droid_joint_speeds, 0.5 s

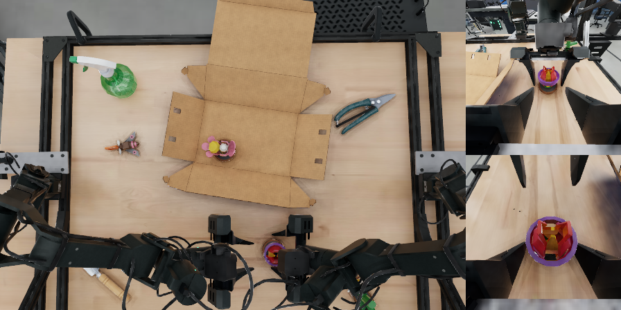R joints 31 108 44 11 22 26, -155 -87 20, 2 67 -74, 100 -4 0, 74. L joints -24 115 55 27 -21 -13, -154 -19 81, -1 -87 -50, -100 0 1, 51. Camera -1 -3 847, 9 2 -100, 0 -100 -2

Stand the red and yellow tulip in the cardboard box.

[0.01, 0.03, 0.00, 0.03, 0.01, 0.00, 0.12, 0.00, 0.00, 0.00, 0.00, 0.00, 0.00, 0.37]
